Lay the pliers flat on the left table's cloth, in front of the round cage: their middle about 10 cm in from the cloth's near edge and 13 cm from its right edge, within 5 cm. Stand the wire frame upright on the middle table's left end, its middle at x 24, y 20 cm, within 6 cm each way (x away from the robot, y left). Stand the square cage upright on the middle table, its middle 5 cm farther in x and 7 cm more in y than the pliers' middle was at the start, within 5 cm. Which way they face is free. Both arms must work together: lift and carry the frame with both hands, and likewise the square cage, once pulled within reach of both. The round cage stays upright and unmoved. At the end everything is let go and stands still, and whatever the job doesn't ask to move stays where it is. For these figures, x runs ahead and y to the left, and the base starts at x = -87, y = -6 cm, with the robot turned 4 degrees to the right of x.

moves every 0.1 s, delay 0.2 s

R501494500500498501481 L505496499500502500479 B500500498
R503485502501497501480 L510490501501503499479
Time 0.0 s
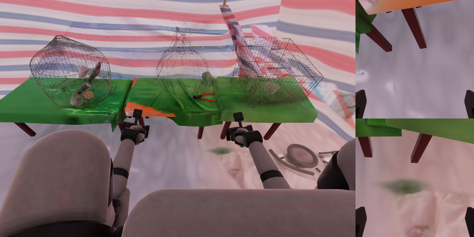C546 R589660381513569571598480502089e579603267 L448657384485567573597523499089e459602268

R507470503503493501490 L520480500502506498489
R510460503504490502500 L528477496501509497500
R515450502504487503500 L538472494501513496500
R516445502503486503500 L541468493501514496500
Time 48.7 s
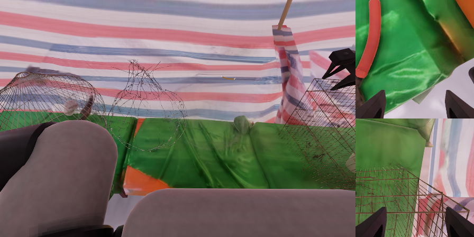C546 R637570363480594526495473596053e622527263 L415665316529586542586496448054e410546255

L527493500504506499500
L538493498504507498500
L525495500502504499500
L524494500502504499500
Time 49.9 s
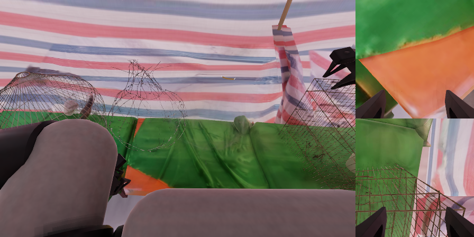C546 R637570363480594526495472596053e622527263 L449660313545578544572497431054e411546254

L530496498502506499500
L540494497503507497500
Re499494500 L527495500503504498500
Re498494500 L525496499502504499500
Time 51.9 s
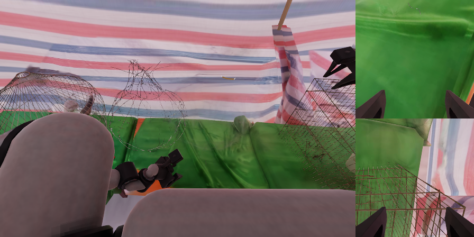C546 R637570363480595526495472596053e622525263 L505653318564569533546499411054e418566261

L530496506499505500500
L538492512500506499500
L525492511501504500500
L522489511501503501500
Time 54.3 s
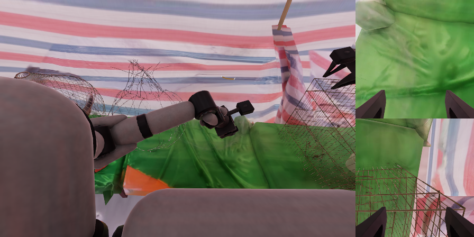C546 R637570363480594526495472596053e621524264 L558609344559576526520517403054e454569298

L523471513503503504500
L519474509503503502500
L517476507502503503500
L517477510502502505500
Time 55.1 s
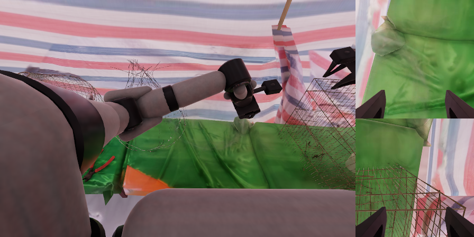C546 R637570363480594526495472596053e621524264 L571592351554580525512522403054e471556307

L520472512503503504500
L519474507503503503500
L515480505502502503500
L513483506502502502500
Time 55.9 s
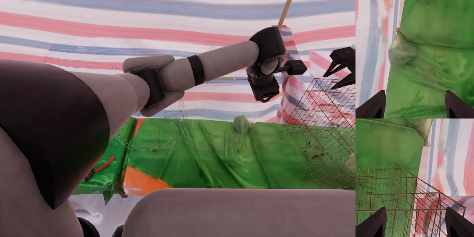C546 R637570363480594526495472596053e621524264 L580581358549584525506526404054e483541310

L507491502501501501500
L507491502
L507490502501502501500
L507491501
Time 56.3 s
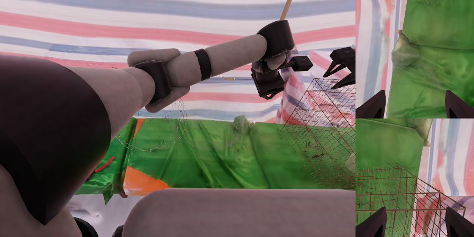C546 R637570363480594526495472596053e621524264 L583578359548584526506527404054e486538310

L505493502
L503495500
Re498495500 L502497500
Re498495500 L501497500
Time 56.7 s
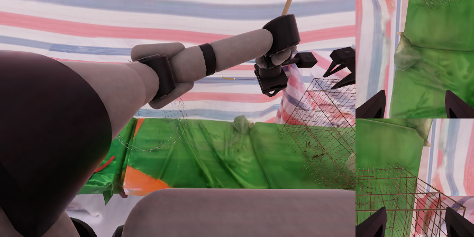C546 R637570363480594526495472596053e621524264 L584576360548584526504527404054e488536310

R499497502 L501497500
R499497502 L501497500
L501497500
L501498499
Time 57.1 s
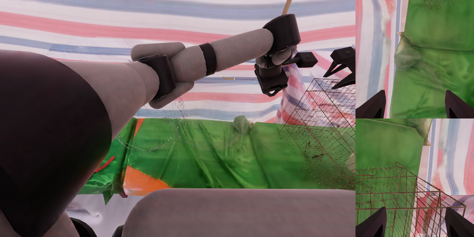C546 R637570363480594526495472596053e621523264 L584576360547584526504527404054e488536310

hold
hold
hold
hold
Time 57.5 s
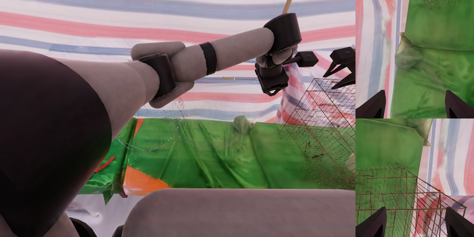C546 R637570363480594526495472596053e621523264 L585575360548584526504527404054e488535310

B500495498
B498490495
B497486494
B496483493
B495482492
B495481493
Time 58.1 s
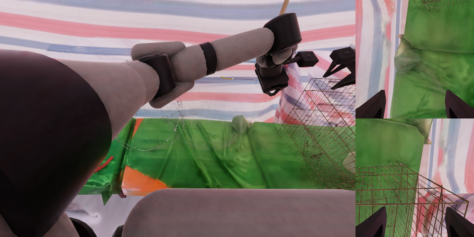C546 R637569363480594526495472596053e621522263 L584575359548584526504527404054e488535309

B495481493
B494481493
B494482493
B494482493
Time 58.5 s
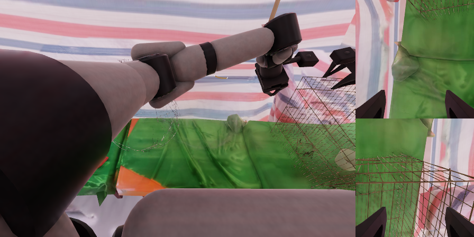C546 R637573367480594526495472596053e621526268 L585578363548584526503527404054e488538314

B494482493
B494482493
B494482493
B494482493
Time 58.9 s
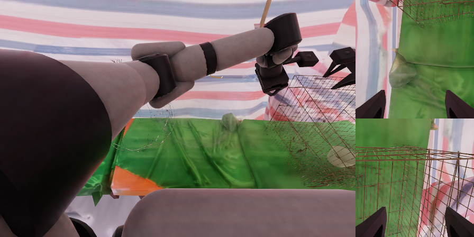C546 R637569362480594526496472596053e620521263 L585574359548584525503527404054e488534309

B495482493
B495482493
B495481493
B494481493
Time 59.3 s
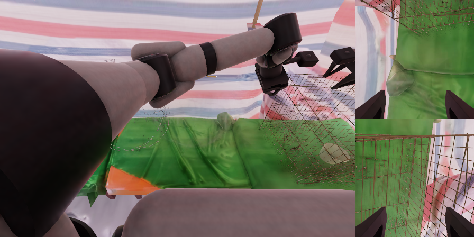C546 R637570361480594526496472596053e620523262 L585576358548584525503527404054e488536309

B494481493
B494482492
B494482492
B494482493
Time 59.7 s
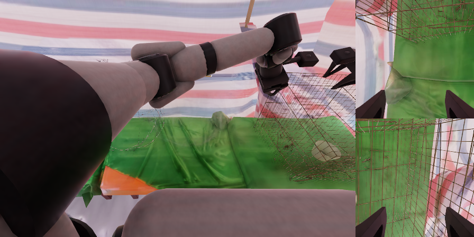C546 R638568359480594526495472596053e622521260 L586573356548584526503527404054e489533306

B494482493
B494482493
B495482493
B495482493
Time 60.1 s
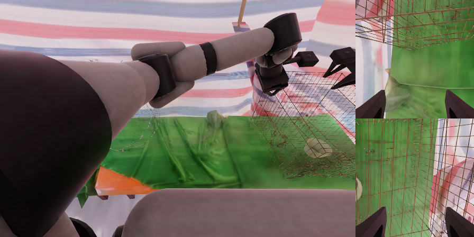C546 R638570356480594526496472596053e621522257 L586575353548584525503527404054e489535304

B495481493
B494481493
B494481493
B494481493
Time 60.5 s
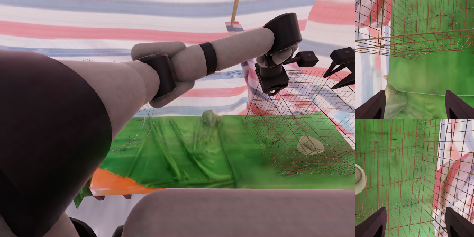C546 R637568362480594526496472596053e620521263 L585573359548584525503527404054e488533310

B494482493
B494482493
B494482493
B494482493
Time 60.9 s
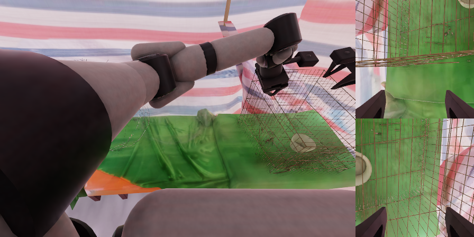C546 R634572357480594526495472596053e618524258 L582577354548584526503527404054e486537304

B495481493
B495481493
B495481493
B494482493
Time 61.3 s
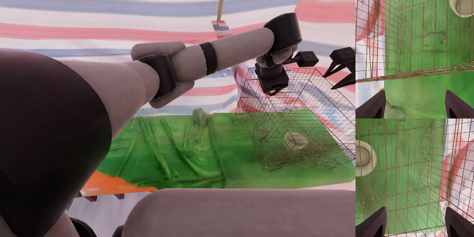C546 R637573367480594526494472596053e622525267 L585578362547584526505527404054e489538311

B494482493
B494482493
B494482493
B494481493
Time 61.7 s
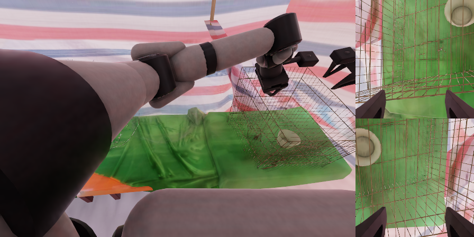C547 R638572359481594526496472596053e620524260 L586577356548584525502527404054e488537308

B494481493
B496486495
B497491497
hold
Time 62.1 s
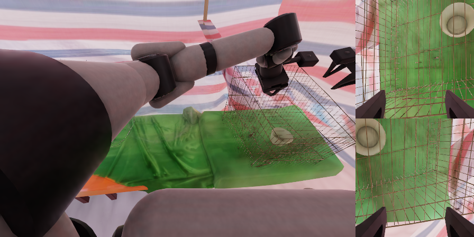C546 R635572368480594526495472596053e618525269 L583577364548584526503527404054e485537315

hold
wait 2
R500506499 L501503500
R501513497500501500500 L501507500
R500519496 L502510499
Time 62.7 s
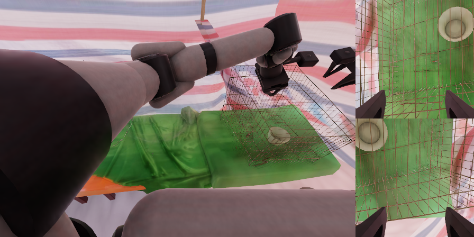C546 R637570364480594527496472596053e620522264 L585575360548584525503527404054e488535311

R501519496 L502511500
R499517497499501500500 L502513500
R499513498 L502511499
R499510498 L502508499
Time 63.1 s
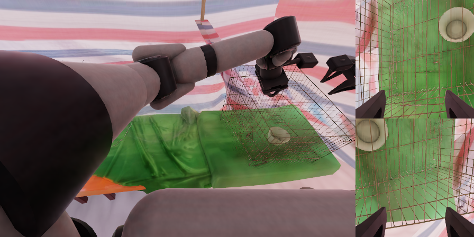C546 R638576363481594527498472596053e620523264 L585577360548584526503528404054e488536311

R500509499 L502508500
R499510500 L501508501
R499510501 L500510501
R499509501 L501510501
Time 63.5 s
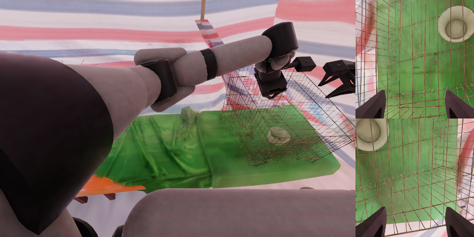C546 R638579362482594527498472596053e620524264 L585579361548584526503528404054e488537311

R497508501 L500509502
R499505500 L501505500
R499502500 L501503499
R499502500 L501503499
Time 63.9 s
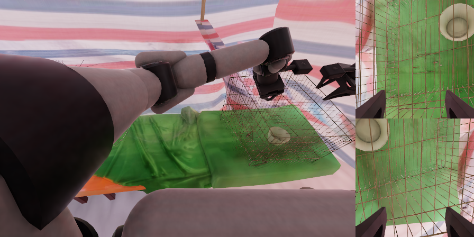C546 R638581363482594527498472596053e620525264 L585581361548584526503528404054e488538311

L501503499
L501503499
L501502499
hold
hold
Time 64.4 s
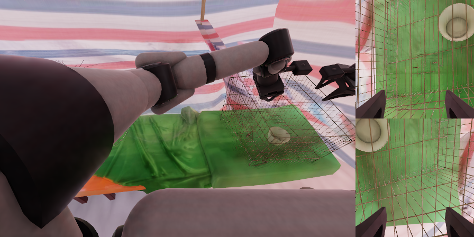C546 R637582363481594527498472596053e620525264 L585582361548584526503528404054e488539311

hold
R500501500 L500502500
R500503499 L500504499
R500506500 L500506500
R500507501 L500506501
R500508502 L499505502
R500507502 L499506502
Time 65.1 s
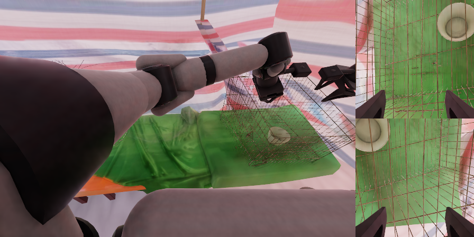C546 R637584363481595527498472596053e620526264 L586584361548584526503528404054e488540311

R501507502 L499507502
R500506502 L499507503
R500506502 L500506502
R500505503 L500506502
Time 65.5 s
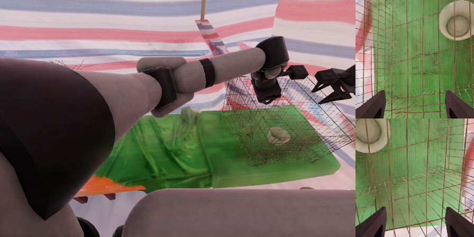C546 R637587363481595526498473596053e620527265 L586586362548584526503528404054e488541311

R501505503 L500506501
R501505503 L499506502
R501506503 L500506502
R501504502 L500504501
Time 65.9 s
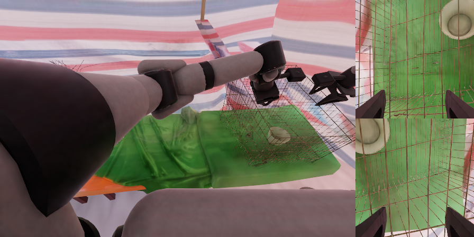C546 R637589364481595526498473596053e620529266 L586588362548584526503528404054e489542311

hold
hold
hold
hold
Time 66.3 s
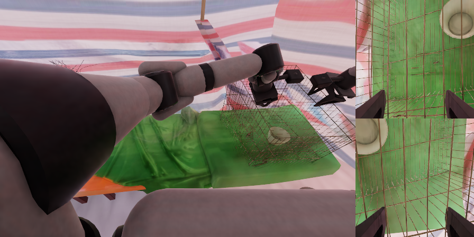C546 R637591365481595527498473596053e620530267 L586590363548584526503528404054e489542311

R501500500500500499460 L500499500500500499460
R501500500500500499460 L500500500500500499460
R500499499500500500460 L499500501500500500460
R500499499500500500460 L500500501500500500460
R499500500500500500460 L500499500500500500460
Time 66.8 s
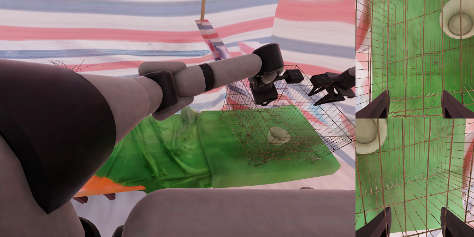C546 R637591365481595527498472596044e620530267 L586590363548584526503528404046e489542311

R499499501500500500460
R500499500
hold
R500495500 L500496500
R500491500 L500492500
R500482500 L500482500
R500473499 L500473499
R501464501 L500465501
R502459504 L501462503
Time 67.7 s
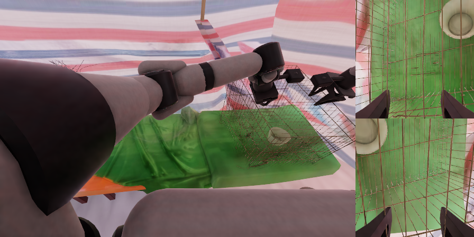C546 R637589364481595524498475597043e620529266 L585587362548585523503525403046e489541311

R502467503 L501469502
R502475502 L501477501
R501484502 L501486501
R501488502 L501489501
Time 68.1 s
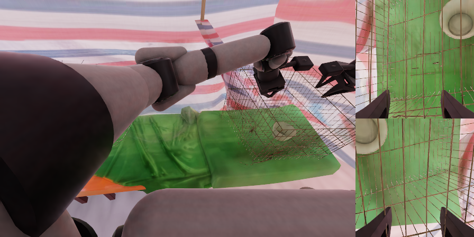C546 R637580364481595525498474596043e620526266 L585579362548584524503526404046e489536311

R501488503 L500491502
R501489503 L501491502
R501489503 L501491502
R501490502 L500492501
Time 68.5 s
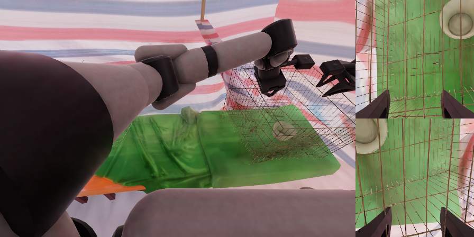C546 R637579364481595525498474597043e620525266 L585578362548584524502526403046e489536311

R501493502 L500495501
R501496501 L500497500
R500498501
hold
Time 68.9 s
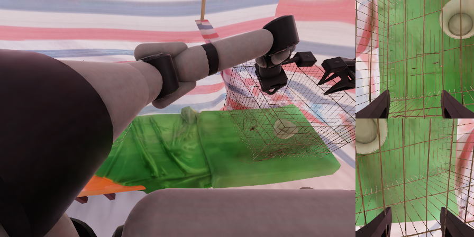C546 R637577365481595526498473596043e620525265 L586576362548584525503527404046e489535311

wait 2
R496499499 L496499500
R491499499 L491500499
R481501498 L481500499
R473502497500501500490 L472501499
R467502496 L466503499500501499490
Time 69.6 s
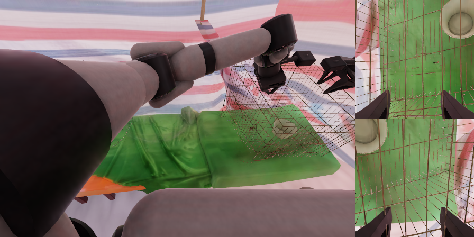C546 R635576364482595526497473596043e620523264 L583575362548584525502528404045e486535311

R465502495 L462504499
R470502496500501501490 L468504499
R471501496 L469503499
R467501496500502500490 L466503500499501500490
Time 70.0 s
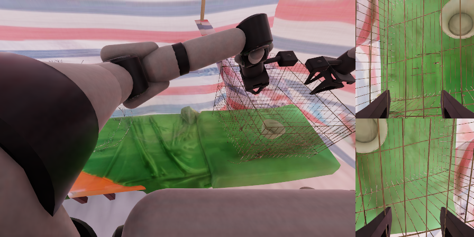C546 R620577363482595526498473596043e620518260 L568575361548584525502528404045e471536311

R467501497 L465502500
R466501497 L465502500
R465500497 L463502499
R466501497 L465502499499501499490
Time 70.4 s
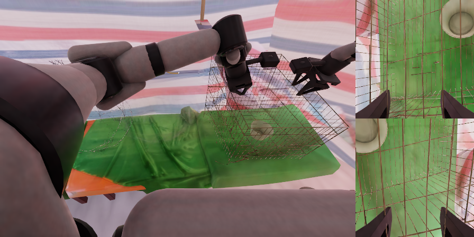C546 R607576362483595526499474596043e619516258 L555575360548584524501528404045e459535309

R465502497501501501490 L465503499
R463503497 L463504499
R465502498500501501490 L464503499
R465502499 L463503501499500499490
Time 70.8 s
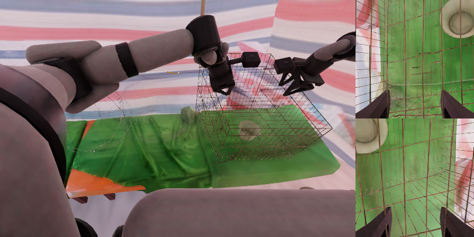C546 R593576360483595527501473596043e619516259 L542575360549584524499528404045e446533304

R463502499 L462504501
R466503499501501500490 L463504501
R466504500 L463505502499500500490
R463504502 L462504503
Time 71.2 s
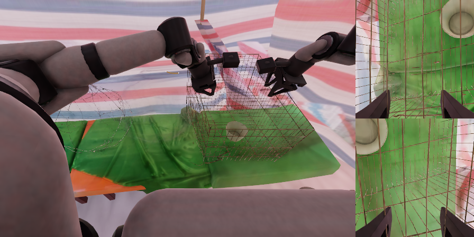C546 R581576359483595526502473596043e618517262 L529575359549584524498528404045e436531298

R465503503501501500490 L463504503
R464504502 L463505503498500500490
R463504503 L463505504
R465504504 L463505504e483501481
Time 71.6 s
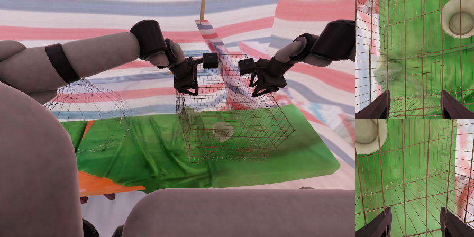C546 R568577359483595527503473596043e617521268 L516576360549584523498528404045e427529290

R464504504501501500490 L463505505499500499490e484501481
R462504503 L462506504
R464505502 L463506503
R463503503 L463505504499500500490
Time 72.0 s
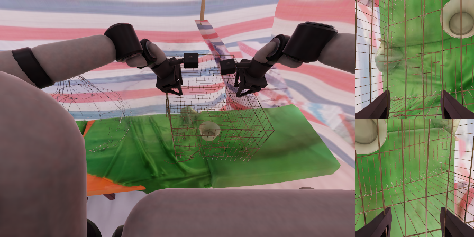C546 R554578360483595527504473596043e613526277 L502577362550584523496528404045e421528283

R462503504 L462505504
R463503503500500500490 L463505503
R463504502 L463506503
R461504502 L462506503499501499490
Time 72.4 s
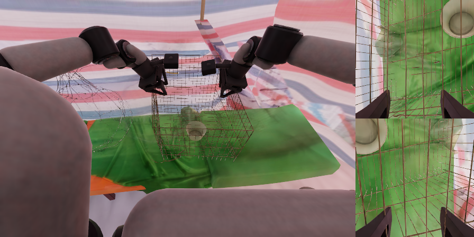C546 R540579361483595528505473596043e606530287 L488578363550584522496528404045e417526276

R464504502 L465506503
R465509502500500500490 L466510502
R464513502 L466515503
R471522501 L472522502
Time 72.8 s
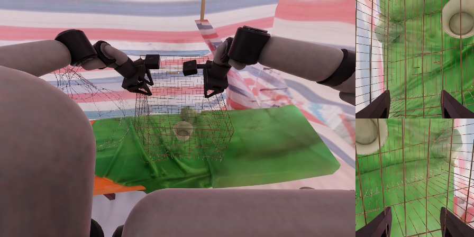C546 R527580362484595527506474596043e598532295 L475579364551584521495528404045e415524271

R479526501 L480527501
R488531500 L489532500
R494532500 L495533499
R497522500 L498524499
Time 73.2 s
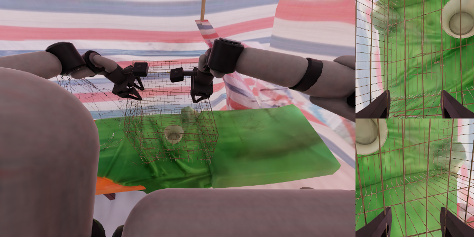C546 R517589363484595527506474596043e591538300 L465588365550584521494528404045e414527270

R499519501 L499520500
R498517502 L499517501
R498517501e498506501 L498518501
R499517499e498504501 L499518498
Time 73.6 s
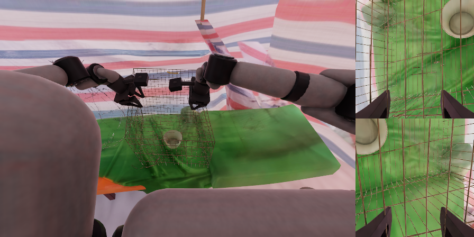C546 R517596363484595527506474596043e590542301 L465595365550584521494527404045e414530271

R499513500 L499515499
R498510502 L499511501
R498509501 L498510500
R498510500 L499511499
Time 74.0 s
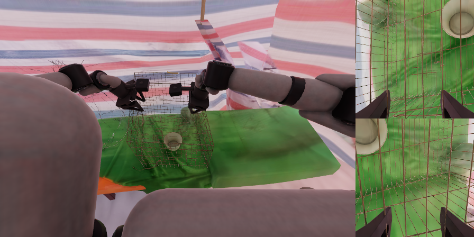C546 R517600363484595526506474596043e590544301 L465600365550584521494527404045e414532272

R499510500 L499511499
R499509500 L499510499
R498507500 L499508499
R498506500 L498508499
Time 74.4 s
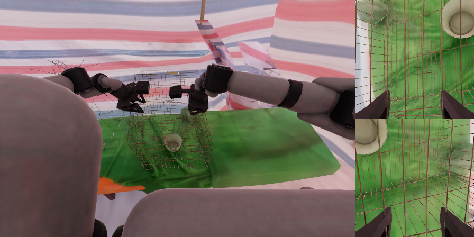C546 R517603363484595527506474596043e590546300 L465602365550584521494527404045e414534272

R498506500 L499508499e499508500
R499506500 L499507499e499508500
R499505499 L498505499
R498505498 L498507497
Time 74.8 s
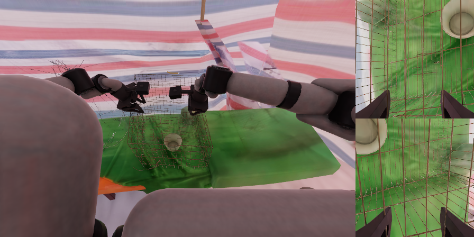C546 R517603363484595527506473596043e589546300 L465602366551583522494528404045e414534272

R498505498 L499506497
R498505498 L499506497
R499504498 L499504498
R499504498 L499504498
R499502498 L499503498
